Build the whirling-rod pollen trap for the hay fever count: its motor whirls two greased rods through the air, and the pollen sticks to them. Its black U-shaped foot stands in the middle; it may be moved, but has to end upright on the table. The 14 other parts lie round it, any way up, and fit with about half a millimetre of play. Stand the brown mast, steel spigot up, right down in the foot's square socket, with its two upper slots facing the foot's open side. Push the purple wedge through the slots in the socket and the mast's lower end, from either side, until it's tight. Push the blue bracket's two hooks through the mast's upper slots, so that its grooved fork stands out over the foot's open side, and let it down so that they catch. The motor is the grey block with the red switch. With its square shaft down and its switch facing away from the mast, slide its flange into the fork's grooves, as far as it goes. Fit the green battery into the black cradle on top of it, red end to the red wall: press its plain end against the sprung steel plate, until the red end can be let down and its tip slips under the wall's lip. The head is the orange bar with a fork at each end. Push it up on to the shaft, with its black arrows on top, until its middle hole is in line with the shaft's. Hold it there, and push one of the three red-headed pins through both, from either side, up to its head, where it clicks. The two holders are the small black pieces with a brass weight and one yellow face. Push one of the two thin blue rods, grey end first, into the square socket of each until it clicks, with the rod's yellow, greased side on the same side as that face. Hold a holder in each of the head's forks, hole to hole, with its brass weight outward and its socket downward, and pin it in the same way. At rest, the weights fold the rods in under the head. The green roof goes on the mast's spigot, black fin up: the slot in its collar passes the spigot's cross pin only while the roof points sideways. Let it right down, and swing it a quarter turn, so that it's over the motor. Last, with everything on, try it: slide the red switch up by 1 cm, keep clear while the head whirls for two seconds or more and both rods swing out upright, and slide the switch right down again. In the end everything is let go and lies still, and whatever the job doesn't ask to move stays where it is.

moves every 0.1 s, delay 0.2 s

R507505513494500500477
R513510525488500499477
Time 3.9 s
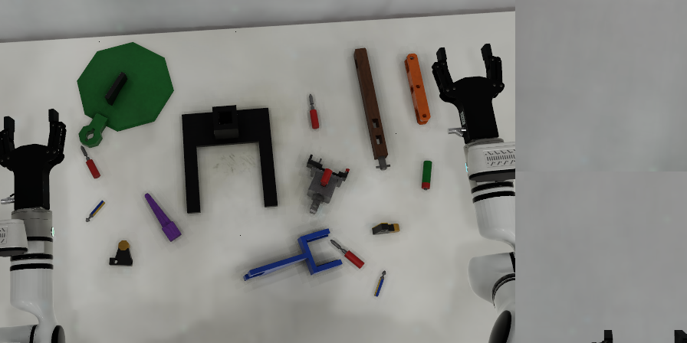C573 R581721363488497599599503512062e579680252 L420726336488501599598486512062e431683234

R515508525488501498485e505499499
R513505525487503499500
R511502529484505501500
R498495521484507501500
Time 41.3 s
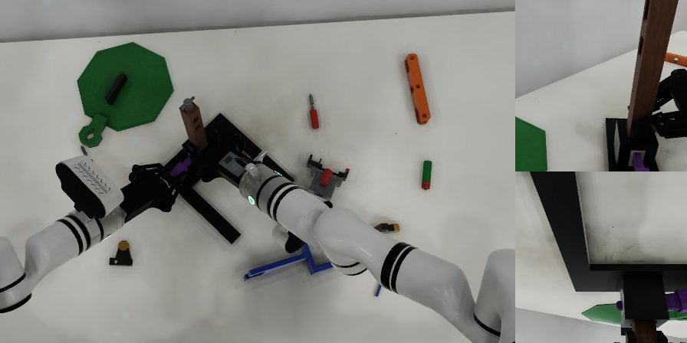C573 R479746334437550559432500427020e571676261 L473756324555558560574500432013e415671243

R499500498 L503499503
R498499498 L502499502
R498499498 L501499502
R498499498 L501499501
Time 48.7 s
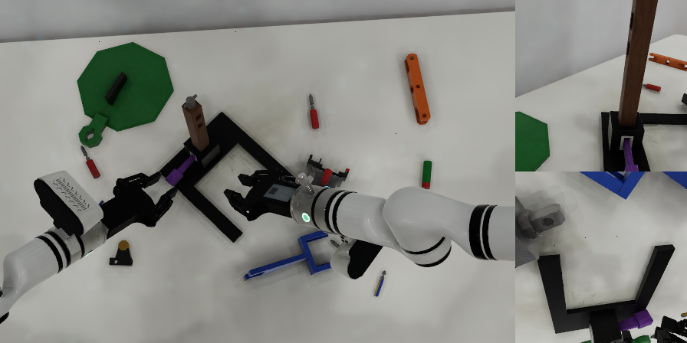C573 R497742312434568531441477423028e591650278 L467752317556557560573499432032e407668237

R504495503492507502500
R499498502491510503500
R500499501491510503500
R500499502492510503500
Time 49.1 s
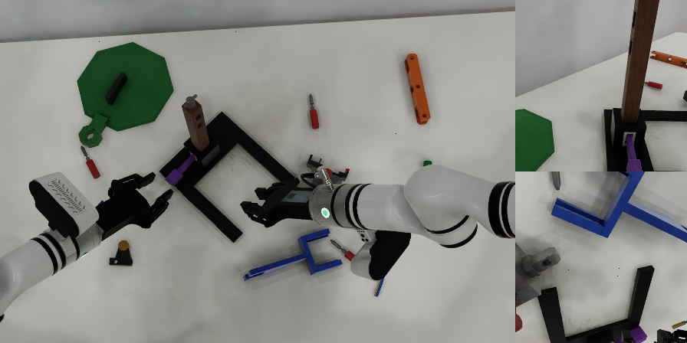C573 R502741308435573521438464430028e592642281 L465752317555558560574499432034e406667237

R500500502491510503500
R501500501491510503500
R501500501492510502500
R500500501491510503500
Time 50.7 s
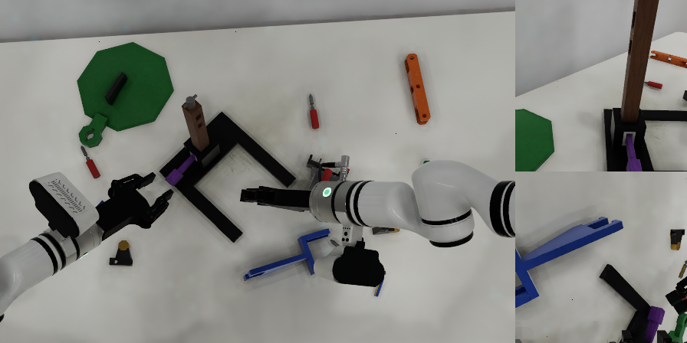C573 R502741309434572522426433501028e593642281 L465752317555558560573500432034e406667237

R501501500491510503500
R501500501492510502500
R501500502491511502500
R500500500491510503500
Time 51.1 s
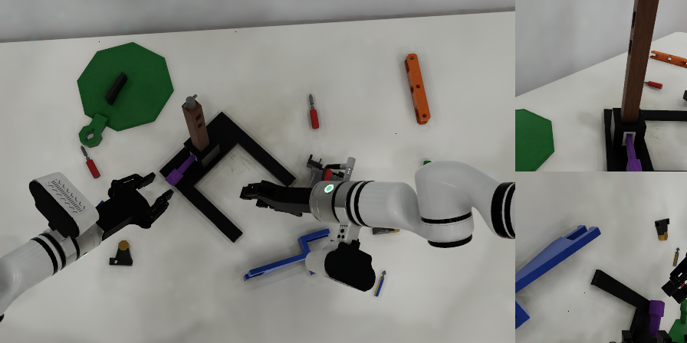C573 R502741309434572522431431520028e593643280 L465752317555558560573500432034e406667237

R501501501491510503500
R501501501491510503500
R500500501492510503500
R500500501491510503500
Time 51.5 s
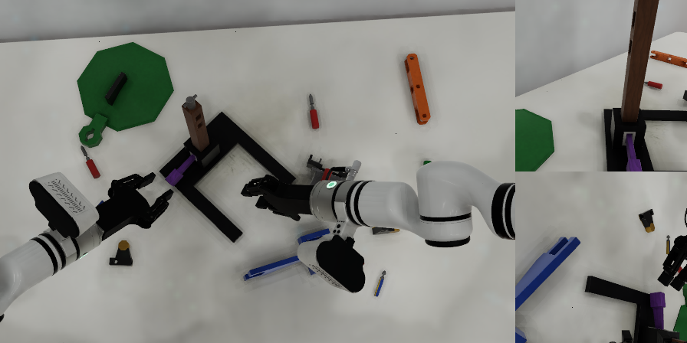C573 R502741310435572523438432539028e593643280 L465752317555558560574500432034e406667237

R501501500491510503500
R501500501492510503500e504505496
R501501501491510502500
R502502499490510502500
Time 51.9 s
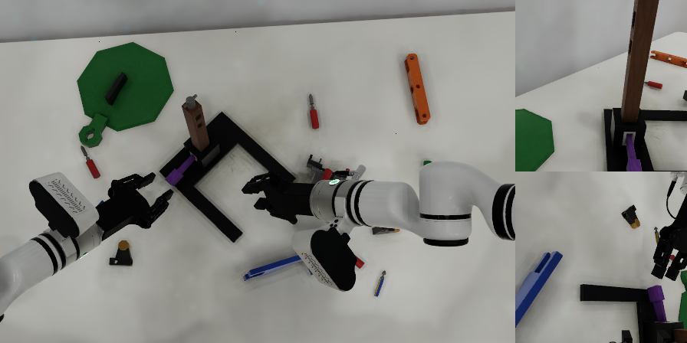C573 R502741310435572523448435555028e594644279 L465752317555558560574500432034e406667237

R500500501491510503500e506509493
R501500501491510503500e508512491
R503504497487514504500
R503504499489512503500
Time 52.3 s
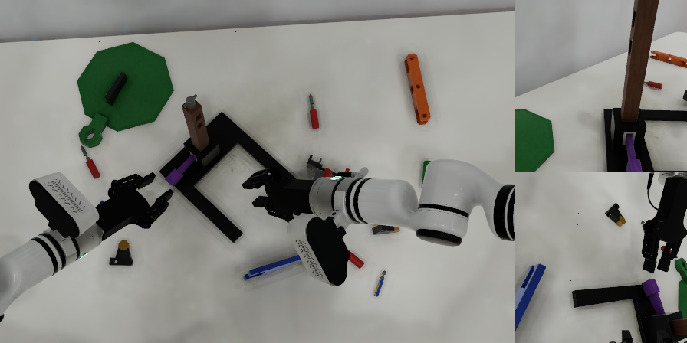C573 R502740311435572524458440568028e595645278 L465752317555558560574500432034e406667237

R502503498491510502500e504508494
R502502499491510502500
R501502499491509503500
R512504488488504500500
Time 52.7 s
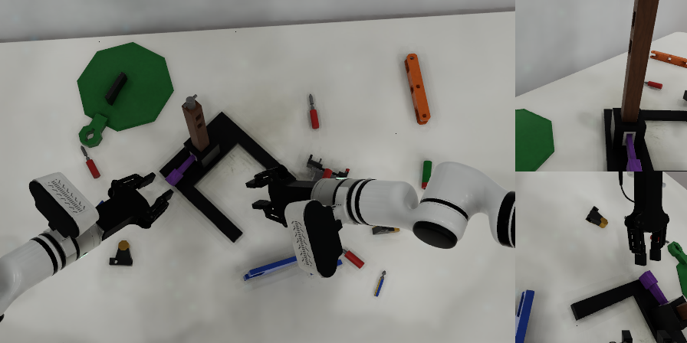C573 R502741311435573524473449582028e597649275 L465752317555558560574500432034e406667237

R521504481486498497500e510499494
R527505480482498495500e513506488
R529510475481498495500
R519509482489498497500
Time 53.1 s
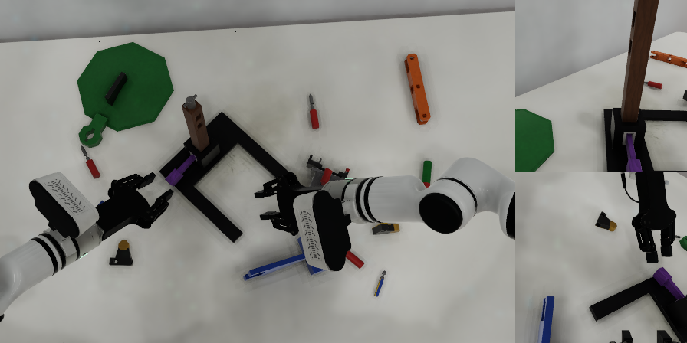C573 R507742305437576513475464590028e599649274 L465752317555558560574500432034e406667237

R513506487492499498500
R514507486491498497500
R515507487491498497500
R509504492495498498500
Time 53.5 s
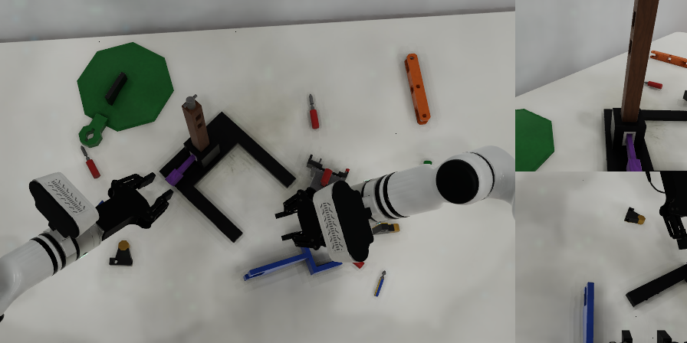C573 R515745298440580497471481594028e601650272 L465752317555558560574500432034e406667237

R507504493496499498500
R506505493495499498500
R506505493495498499500
R504504494496499499500
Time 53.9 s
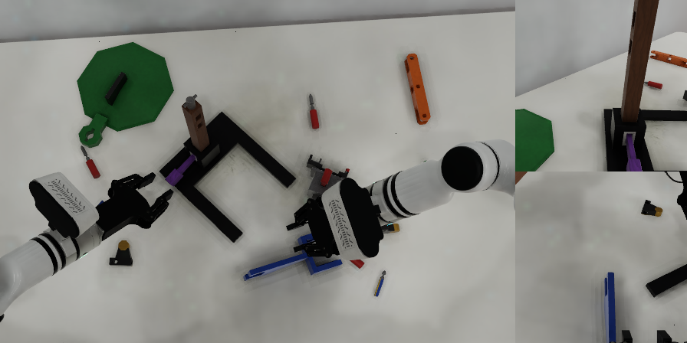C573 R519747294443581489468490594028e600651272 L465752317555558560574500432034e406667237

R503503495497499499500
R504503495497499499500
R504504494496499499500
R503503496
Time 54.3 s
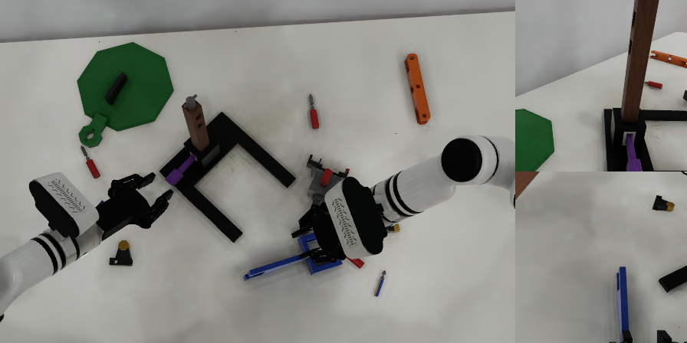C573 R521749292444582484467496594028e598652273 L465752317555558560574500432034e406667237

hold
hold
hold
hold
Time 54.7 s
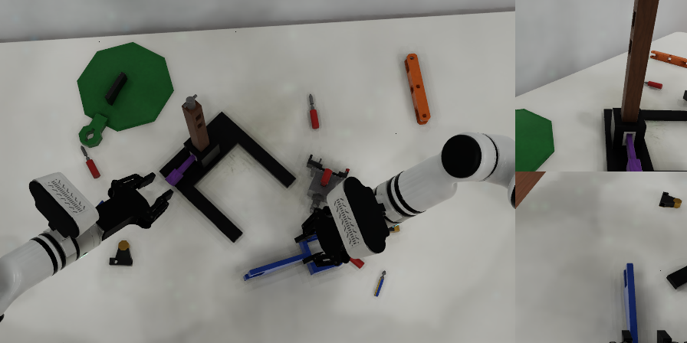C573 R522750290445581481466499594028e597653273 L465752317555558560574500432034e406667237

R489503494
R481506489
R480506488
R485506492500499500500
R488507494
R489507495
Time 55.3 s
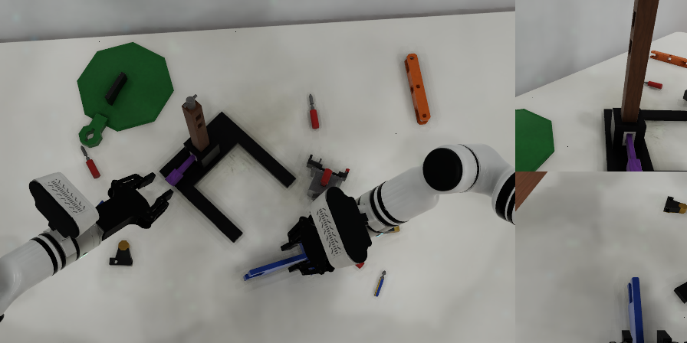C573 R516752287445581481466499594028e595654273 L465752317555558560574500432034e406667237

R493506497
R495506498
R496506499
R496506499
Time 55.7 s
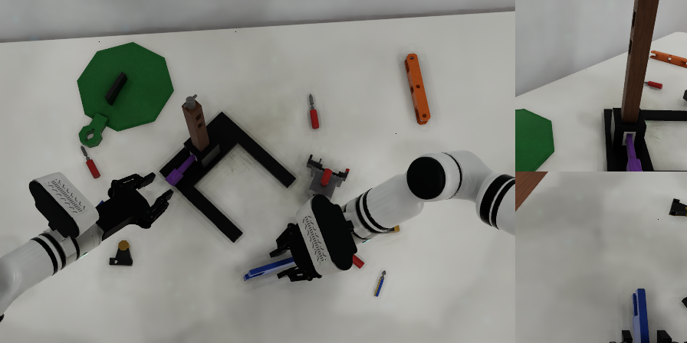C573 R512754285445581480466499594028e592656274 L465752317555558560574500432034e406667237

R496507499
R496507499
R498504499500499500472
R499501500500499500472
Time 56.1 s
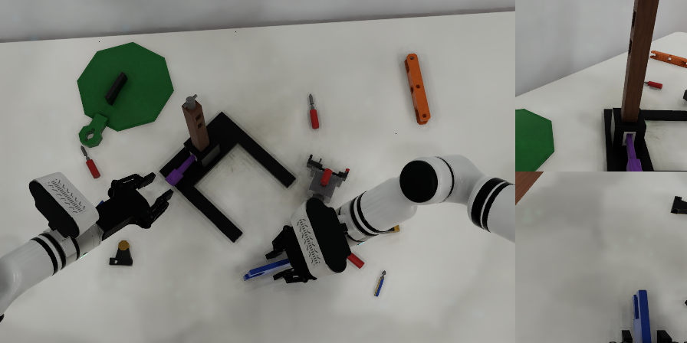C573 R511756285445581480466499594028e590658274 L465752317555558560574500432034e406667237

R500500500500500500485
R499500500500500500493
R500500500500500500493
R500500500500500500493
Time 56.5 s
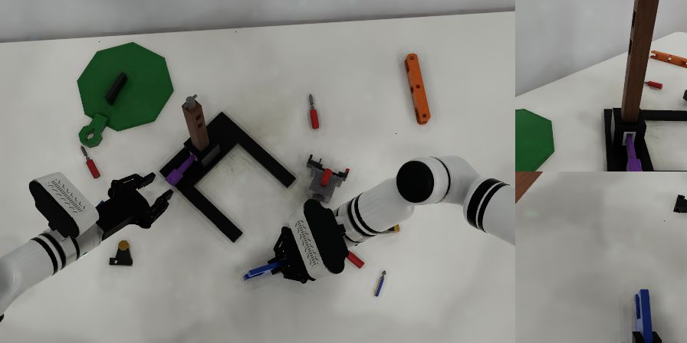C573 R510757285445581480465499594008e589658274 L465752317555558560574500432034e406667237

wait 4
L504504505497500503492
L509508510494500506492
L511506512495500505495
L509505510497500503500
L507506507
L507506507
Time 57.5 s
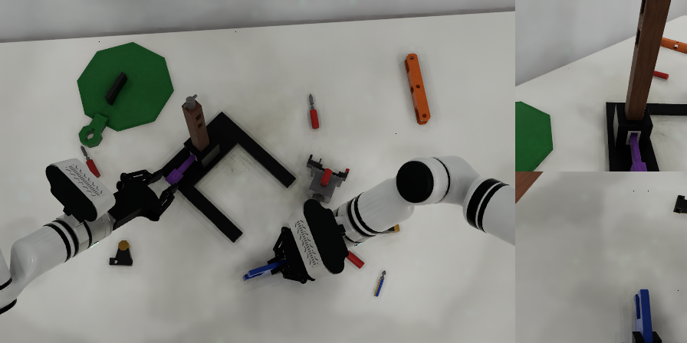C573 R510757285445581480465499594008e589659274 L468756320551565556574500433027e407665242

L506503503500500500474
L506500501500501499474
L502499500500500499485
L501499500501500500488
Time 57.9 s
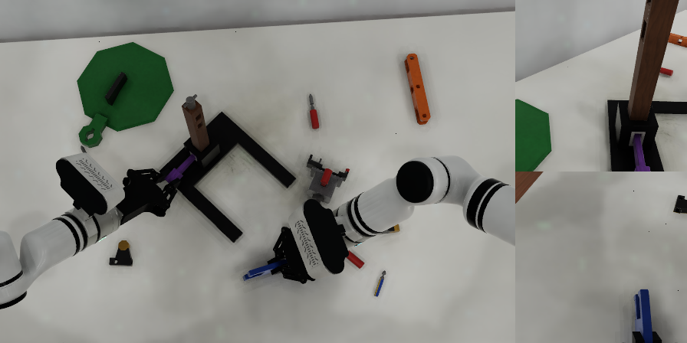C573 R510757285445581480465499594008e589659274 L469758322550566555574500433015e410666245

L501499500500500500488
L500500500500500500488
L501497501497501502490
L501495501494501505490
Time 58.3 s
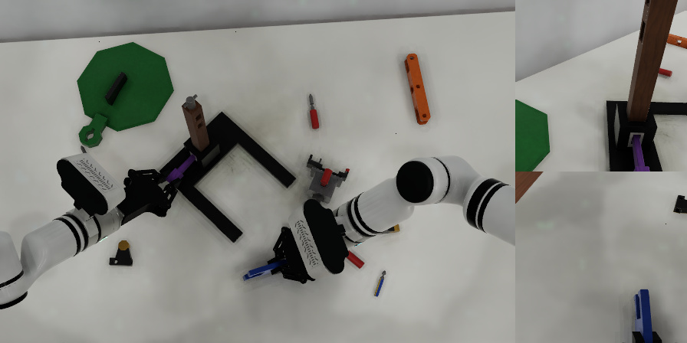C573 R510757285445581480465499594008e589659274 L470758321551566555574500433013e410665245

L501493503494502507490
L500492504493501507490
L502494506498501503490
L505496508503502500490
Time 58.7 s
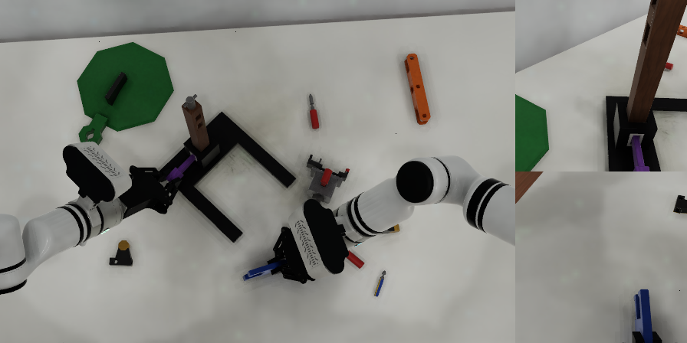C573 R510757285445581480465499594008e589659274 L470757321546574549574498433014e409660251

L505501505503500497490
L505501505503500497490e503514490
L505500505
L505500505
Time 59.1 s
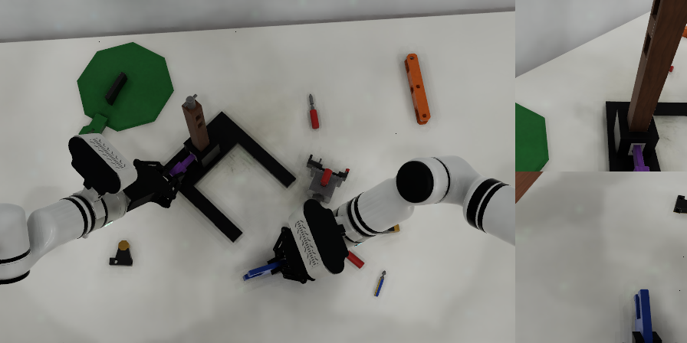C573 R510757285445581480465499594008e589659274 L471756323547574549573500431014e410658253

L504500504
L504499503
L504499503
L504499504
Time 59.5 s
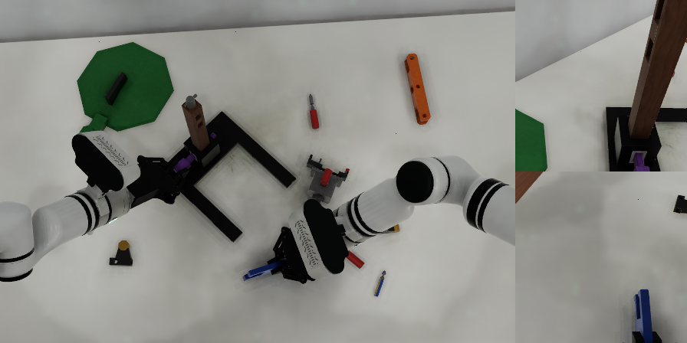C573 R510757285445581480465499594008e589659274 L473756325548572550573499431014e412661252

L505499504
L504499503
L503499501
L502499501
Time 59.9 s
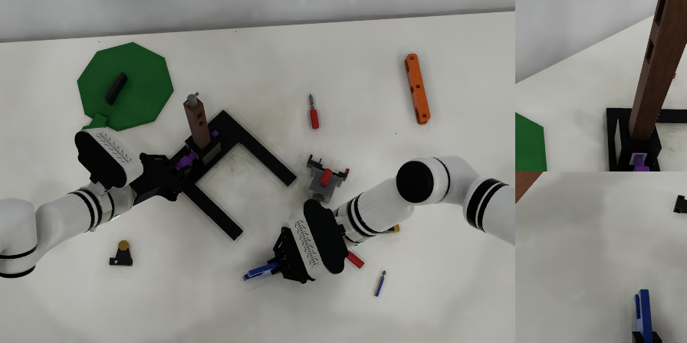C573 R510757285445581480465499594008e590658274 L474756326548572550573500431013e413660253

L502499501
L502499500
L502499500
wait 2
R500487500 L501500500500500500514
R500474500 L500500500500500500512
R498476509500506497493 L496494496500500500509
R497485516500512493493 L490490491
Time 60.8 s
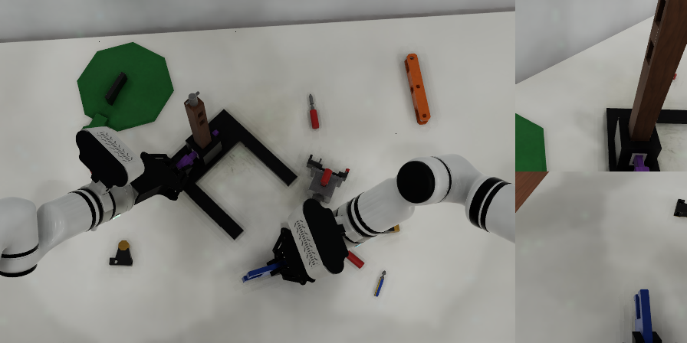C573 R510754284445581479465500594008e590656275 L474755327548572550573499432019e412660253

R492485522501514493493 L485488491
R489482525501514493493 L484488490
R488481527501514494493 L494484502506500496510
R488481526501514494493e485480512 L503482512512500490510
